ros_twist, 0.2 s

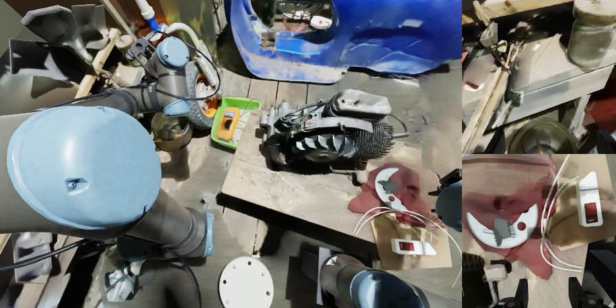R 257 -473 254, 1 1 -100, -100 -2 -1, 42. L 534 482 309, 28 72 -64, 93 -36 0, 87. Camera 76 -5 850, 35 18 -92, 21 -97 -11

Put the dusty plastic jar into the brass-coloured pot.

right_twist: {linear: {x: 0.000, y: 0.000, z: 0.000}, angular: {x: 0.00, y: 0.00, z: 0.00}}
right_gripper: {position: 0.042}
left_twist: {linear: {x: 0.018, y: -0.016, z: 0.126}, angular: {x: 0.13, y: -0.05, z: -0.12}}
left_gripper: {position: 0.088}
